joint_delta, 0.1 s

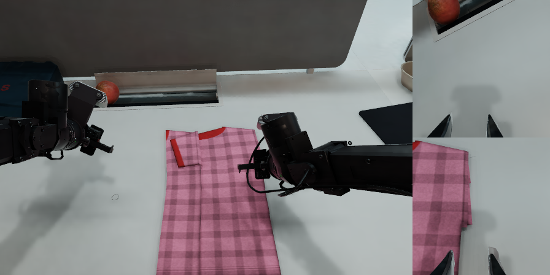R joints 26 100 57 -5 20 16, 425 -165 64, 70 -4 -72, 1 -100 6, 31. L joints -9 102 69 -7 -4 22, 495 246 107, 74 -4 -67, -33 -89 -30, 31. Camera -32 9 606, 71 -4 -71, -6 -100 0

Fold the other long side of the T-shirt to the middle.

R515507510492512513501 L523522514518561541501
